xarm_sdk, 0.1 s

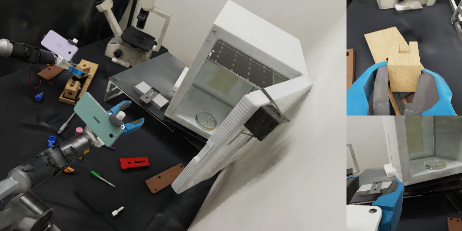R 362 -292 297, 99 -16 3, -16 -98 -12, 61. L 581 152 75, 85 -3 -53, 1 -100 8, 44. Camera -174 -509 867, 74 13 -66, 47 -80 37
right.set_servo_cartesian([362.3, -292.0, 297.0, -77.6, -82.9, -111.5])
right.set_gripper_position(351)
left.set_servo_cartesian([580.9, 151.9, 74.9, 171.2, -57.4, 8.1])
left.set_gripper_position(252)

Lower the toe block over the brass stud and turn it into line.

right.set_servo_cartesian([362.5, -291.8, 297.0, -77.6, -82.9, -111.4])
right.set_gripper_position(353)
left.set_servo_cartesian([579.7, 151.3, 73.6, 176.0, -57.3, 4.2])
left.set_gripper_position(178)
